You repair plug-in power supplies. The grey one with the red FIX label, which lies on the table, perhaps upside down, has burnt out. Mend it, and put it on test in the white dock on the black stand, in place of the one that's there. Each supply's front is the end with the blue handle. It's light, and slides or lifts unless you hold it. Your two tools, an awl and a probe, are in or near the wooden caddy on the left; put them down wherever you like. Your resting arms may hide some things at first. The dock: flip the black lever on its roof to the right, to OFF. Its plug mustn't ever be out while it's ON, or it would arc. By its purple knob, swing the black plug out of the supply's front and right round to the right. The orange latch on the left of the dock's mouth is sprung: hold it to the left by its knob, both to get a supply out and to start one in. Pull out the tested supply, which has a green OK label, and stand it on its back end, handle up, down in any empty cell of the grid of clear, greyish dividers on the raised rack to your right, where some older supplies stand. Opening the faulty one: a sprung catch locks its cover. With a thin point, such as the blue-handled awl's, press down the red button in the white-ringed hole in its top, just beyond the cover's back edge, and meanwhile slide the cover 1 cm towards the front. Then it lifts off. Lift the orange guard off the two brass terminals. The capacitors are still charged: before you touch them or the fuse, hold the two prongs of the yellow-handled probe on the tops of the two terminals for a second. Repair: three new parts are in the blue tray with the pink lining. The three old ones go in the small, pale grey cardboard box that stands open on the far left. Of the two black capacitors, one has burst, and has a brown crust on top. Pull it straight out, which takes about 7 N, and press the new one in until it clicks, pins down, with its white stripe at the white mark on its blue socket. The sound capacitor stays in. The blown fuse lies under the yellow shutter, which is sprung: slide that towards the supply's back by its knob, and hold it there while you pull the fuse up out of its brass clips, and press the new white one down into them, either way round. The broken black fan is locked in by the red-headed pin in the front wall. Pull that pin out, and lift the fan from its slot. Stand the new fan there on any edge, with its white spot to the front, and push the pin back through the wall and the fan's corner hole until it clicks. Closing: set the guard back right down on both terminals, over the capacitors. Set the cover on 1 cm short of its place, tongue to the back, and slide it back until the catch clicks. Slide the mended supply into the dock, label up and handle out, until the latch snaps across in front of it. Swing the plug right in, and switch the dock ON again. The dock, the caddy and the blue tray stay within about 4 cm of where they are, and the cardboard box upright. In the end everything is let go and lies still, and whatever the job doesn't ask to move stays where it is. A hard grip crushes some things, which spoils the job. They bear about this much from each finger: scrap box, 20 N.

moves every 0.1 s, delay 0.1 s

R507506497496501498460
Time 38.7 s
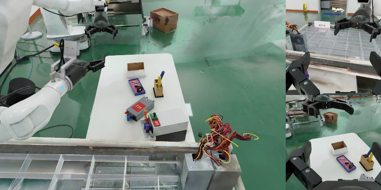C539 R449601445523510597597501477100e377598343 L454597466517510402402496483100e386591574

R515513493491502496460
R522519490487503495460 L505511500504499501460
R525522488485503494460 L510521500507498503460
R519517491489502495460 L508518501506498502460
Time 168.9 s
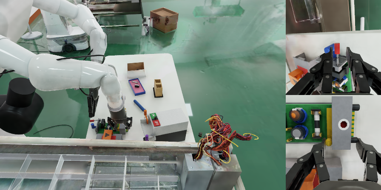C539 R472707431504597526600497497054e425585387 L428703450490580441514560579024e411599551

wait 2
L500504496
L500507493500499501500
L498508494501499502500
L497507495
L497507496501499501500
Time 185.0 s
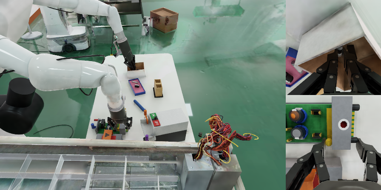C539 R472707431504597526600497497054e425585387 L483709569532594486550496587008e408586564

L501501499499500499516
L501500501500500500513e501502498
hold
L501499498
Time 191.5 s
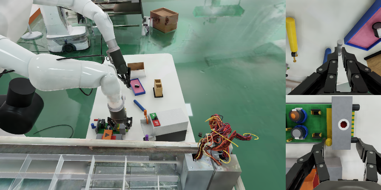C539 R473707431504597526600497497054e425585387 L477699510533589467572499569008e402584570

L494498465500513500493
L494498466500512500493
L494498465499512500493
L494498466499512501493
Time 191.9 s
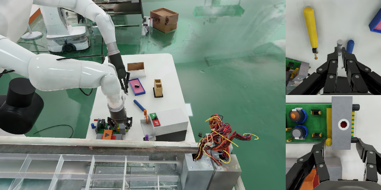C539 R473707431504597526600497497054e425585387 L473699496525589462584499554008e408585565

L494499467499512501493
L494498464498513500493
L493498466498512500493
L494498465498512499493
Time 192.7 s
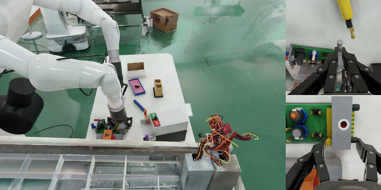C539 R473707431504597526600497497054e425585387 L466699468508587452598500518008e419589549

L494498465497511500493
L496500463497509500493
L497503464498506499493
L497503467498504499493
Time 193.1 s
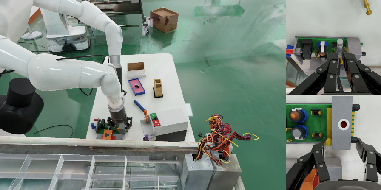C539 R473707431504597526600497497054e425585387 L463700454501585448600500503008e423592539

L498504475499503499493
L500505481
L500504483
L501504487
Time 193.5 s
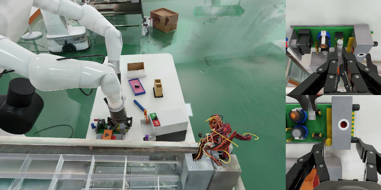C539 R473707431504597526600497497054e425585387 L462701444500585447600500499008e425594532

L502503490
L502503492
L501503493
L501502493
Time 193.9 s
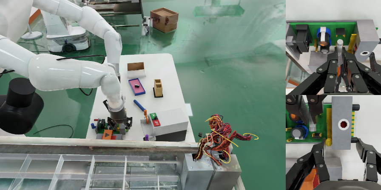C539 R473707431504597526600497497054e425585387 L461703440500585447600499498008e426595528

L502502493
L502502493
L502501496
L502500499
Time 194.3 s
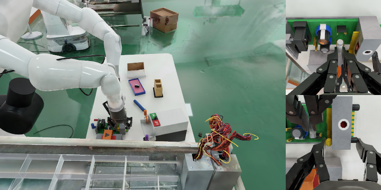C539 R473707431504597526600497497054e425585387 L461704437500585447600499498008e426595526

L503500500
L503500500
L503500500
L502499499
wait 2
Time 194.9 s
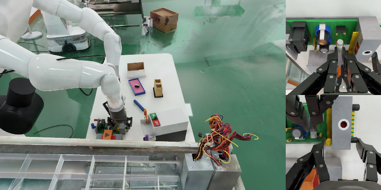C539 R473707431504597526600497497054e425585387 L461704437500585447600499499008e426595526

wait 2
L502505500
L502509501
L500510500
L500505499
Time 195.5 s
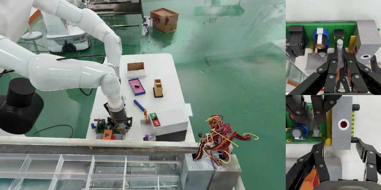C539 R473707431504597526600497497054e425585387 L462706438500585447600499499008e426596525

L499504499
L499506499
L498505500
L499506501
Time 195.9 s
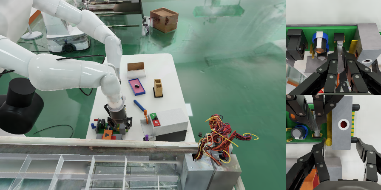C539 R473707431504597526600497497054e425585387 L462708438500585447600499499008e425598524

L501507501
L500506501
L500502501
L499502501
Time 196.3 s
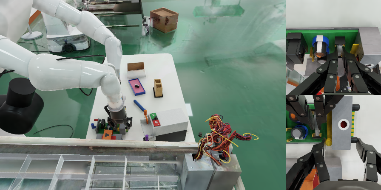C539 R473707431504597526600497497054e425585387 L462710438500585447600499499008e425598523

L499502501
L500502501
L500502502
L500502501
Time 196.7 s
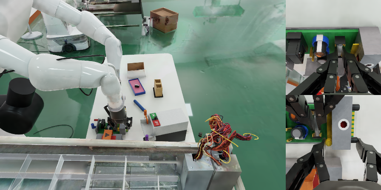C539 R473707431504597526600497497054e425585387 L462710437500584446600499499008e425598523

L500502501
L500502502
L500502502
L499502502
L499502501
L500502501
L500502502
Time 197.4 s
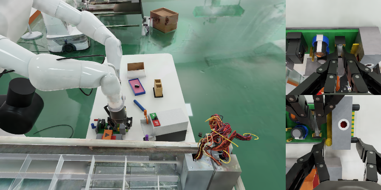C539 R473707431504597526600497497054e425585387 L462710437500584446600499499008e425599523

L499502502500500500514
L500502502500500500512
L500501501500500500509
L500498499
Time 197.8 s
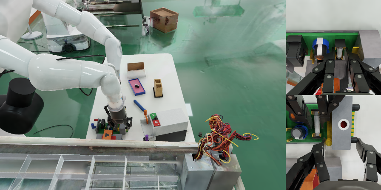C539 R473707431504597526600497497054e425585387 L462711438500585447600499499018e424599523

L499498498
hold
hold
L500490500
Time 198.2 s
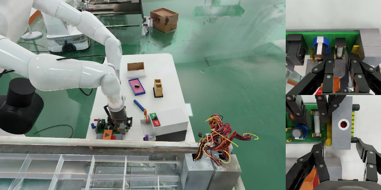C539 R473707431504597526600497497054e425585387 L462710438500584446600499499019e425598523

L500481500
L495482504500501500510
L487487508500501500510
L486494508501501500506
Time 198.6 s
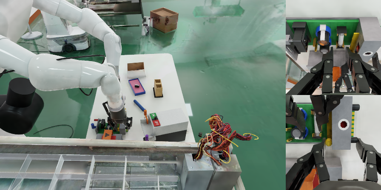C539 R473707431504597526600497497054e425585387 L461704437500584446600500499022e425596527

L491498506
L494499504
L494499504
L493500504
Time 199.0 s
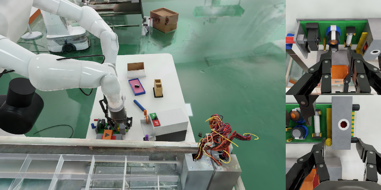C539 R473707431504597526600497497054e425585387 L457702440499584446600500498028e424595532

L493500503
L494501503
L497501502
hold
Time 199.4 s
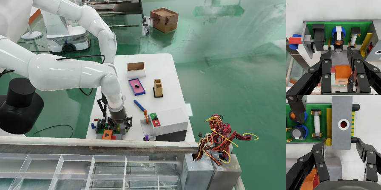C539 R473707431504597526600497497054e425585387 L454702441499584446600500498028e423595534

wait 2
L499513500
L500524500500500501500
R498500500500500500533 L498516499500500502473
R495499500500500500533 L499503497499499501473
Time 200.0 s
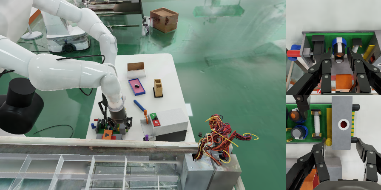C539 R472707432504597526600497497057e424585386 L454708442499585447600500498023e422598533

R495500498500500499526 L500498497499500500482
R496501497499500499509 L500499498500500500482
R495501496 L500499498500500500482
R496500498 L500499498
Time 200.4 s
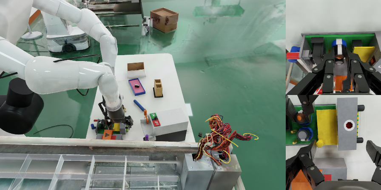C539 R470706432504597525600496498086e423585383 L454709442499585447600500498019e422598532

R498493497
R500485498
R505489507
R507497516
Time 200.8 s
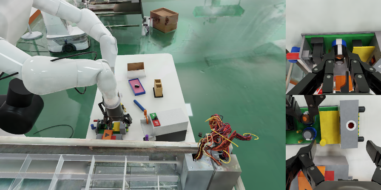C539 R469703432505597525600496497086e423584381 L454708441499585447600500498019e422598532

R504500515
R505499512
R505500511
R504499514
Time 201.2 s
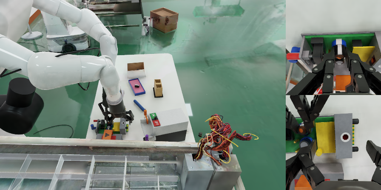C539 R471703437505597525600496497086e425583386 L454708441499585447600500498019e422598532

R504499511
R503499505
R501503502501500500462 Le503495501
R501506500501500500462 Le503495501
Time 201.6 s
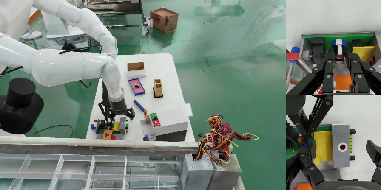C539 R472703441505597525600496498081e426583390 L454708441499585447600500498019e422598532

R500508501500501500472
R501507502500500500490
R500506501
R500503501500501500469
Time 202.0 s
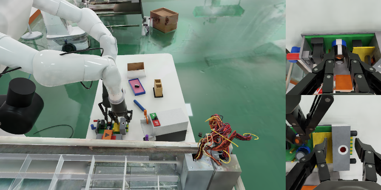C539 R473705441505597525600496499049e426585391 L454708441499585447600500498019e423597532

R501501501501501500469
R501501500500500500479
R501501499500501500488
R500501499500500500488
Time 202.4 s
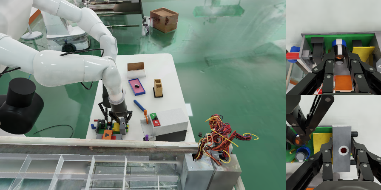C539 R472706442504597526600496498031e426585392 L454708441499585447600500498019e423597532

R500501499500500500488
hold
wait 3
L499493499
L499487499
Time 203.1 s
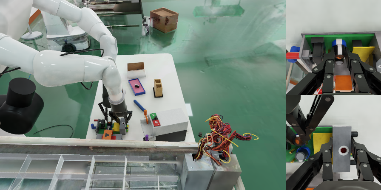C539 R472706442504596526600496498031e426585392 L454708441499585447600500498019e423597532

L500484500
L501486504
L504483516
L506479526
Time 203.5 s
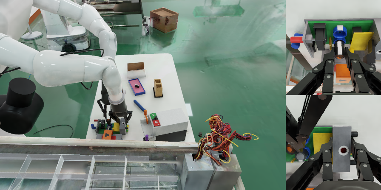C539 R472706442504596526600496498031e426585392 L454701441498584446600501498019e424593535

L507485522
L507488523501498500490
L506486529501496501490
L511484536502495500490
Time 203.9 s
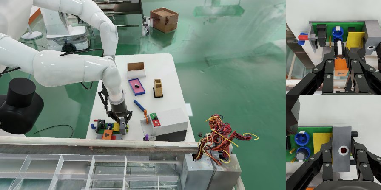C539 R472706442504596526600496498031e426585392 L455694449499584446600501499019e424588542

L507491523501497500490
R500500499500500500516 L507497524502495500490
R500500499500500500516 L508500532503493501490
R500500500500500500513 L512500541504492500490
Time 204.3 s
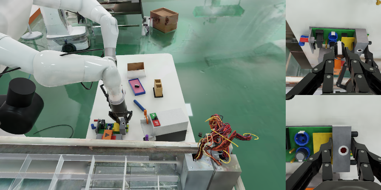C539 R473706441505597526600496498037e426585392 L458690460501585448600502506019e421584549

R500499501500500500505 L508500527502494500490
L508501526502494500490
L509500532503492501490
L511500539503490501490
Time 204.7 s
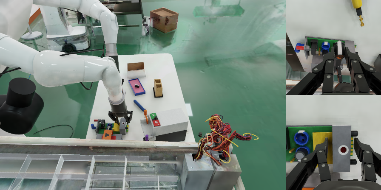C539 R473706441505597526600496498046e426585392 L461689471505587451599503516019e418582556

L507500526502494500490
R500492500 L507501526502494500490
R500485500 L509500532502492500490
R502482498 L511500540503490500490
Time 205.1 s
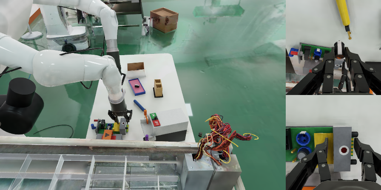C539 R472704442504597526600496498046e426584391 L464689483509588454597503526019e415580561

R500489498 L507500526502493500490
R496491492499497499534 L508500526502494500490
R491489486499494499534 L510500533502492500490
R492487481498494498524 L511500541502490500490
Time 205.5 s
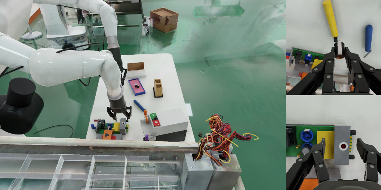C539 R471698441504597526600495502064e426581387 L466689494514589457593503536019e411578565

R495492487499497499508 L507500527501493500490
R493494486499494499500 L507500526502494500490
R489493481498492498500 L509500532502492500490
R487492477497491497500 L510499540502490500490
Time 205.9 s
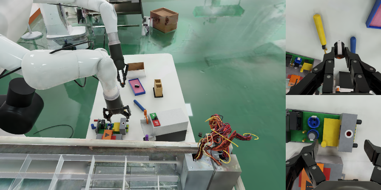C539 R468695435504597524599493511080e425579380 L469688506518590460589503545019e407576569

R492496483498494498500 L506500527501493500490
R492495483499494499500 L506500527501493500490
R489493481498492498500 L509500533501491500490
R487493477498492498500 L511500541502490500490
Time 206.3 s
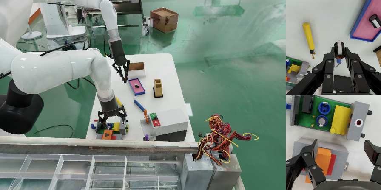C539 R463692428505597522597490522080e422577372 L472688517522590463583502555019e404575572

R492496485499495499500 L506500526502494500490
R494496487499496499500 L505500526501494500490
R493495489499494499500 L508500533501492499490e491502505
R492496485498494499500 L508501542502489500490
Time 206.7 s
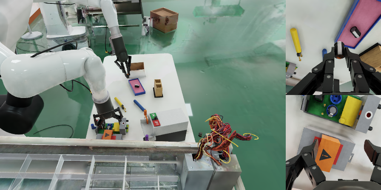C539 R460690422505598521594489531080e419575366 L475687529526591467577501563019e401574574

R495497490499497499500 L504501527502493500490
R498499495499485497512 L505501527502494500490
R500500498498472494512 L507502533502492500490
R501500500498469494509 L508503541502490501490
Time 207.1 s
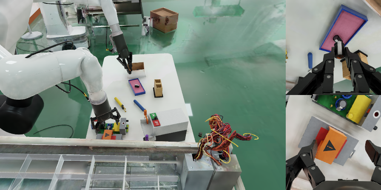C539 R458689418505598520589487545083e418574364 L478687538529591470571500570019e399574575

R501500501499481496500 L505502526501494501490
R501499501500482496500 L505502525502494501490
R500500500499471494500 L507504531502492501490
R500500500499469494500 L507505539503490501490
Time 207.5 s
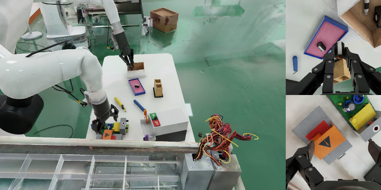C539 R458689418505598520559481578091e418574364 L481688552531592476562499579019e399573575

R500500501499481497500 L504504524502494501490
R501500501499478496500 L504504523502495501490
R500500501499468493500 L505504526502493501490
R500500500499471494500 L505503526502493500490
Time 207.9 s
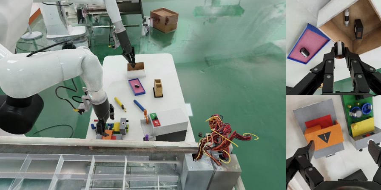C539 R458689418504598520521480596091e419573364 L483690563532593482554498584019e401574574

R500500499499485497500 L502502515502496500490
R497503494495497500500 L500502507
R494506491492500500500 L498502504
R494506492492499499500 L498501505
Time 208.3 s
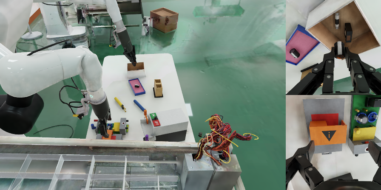C539 R458690416504599516503484599091e419573365 L484690568533593485549497587019e402574573

R497503495495499499500 L498501504
R499502496496499500500 L498501505
R498503495496500500500 L499501503
R497504495495500500500 L499501502
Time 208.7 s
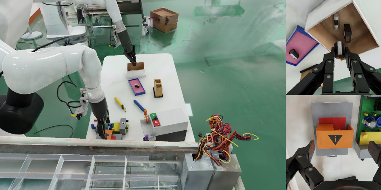C539 R456691414505600508502492600091e421573368 L484690568533593485549496587019e402574573

R497504494495500500500
R497503495496499499500
R498502496496499499500
R499501498
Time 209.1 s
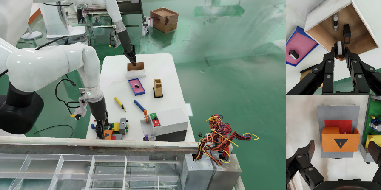C539 R455693411505600502503498600091e422573371 L484690568533593485549496587019e402574573

hold
hold
hold
L496512506
L492525511
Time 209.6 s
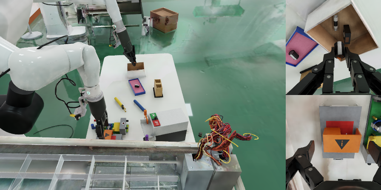C539 R455693411505600500502500600091e423573372 L483691569533593485550496587019e402575573

L494533507
L500534499
L502522495
L502511495
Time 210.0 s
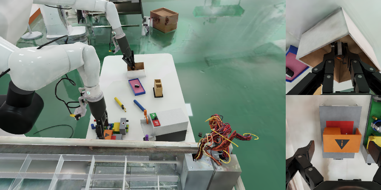C539 R455693411506600500502500600091e423573372 L481704572532594486550496587019e403582570

L503506498
L502504497499500500514
L502500498499500500513
L503498496499500500511
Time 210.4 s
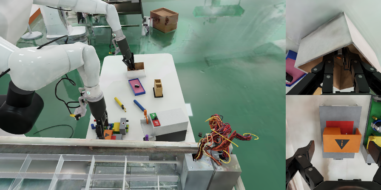C539 R455693411506600500502500600091e423573372 L481706572532594486549496587024e405584568

L502499497
L502499497
L502499498
L501499498
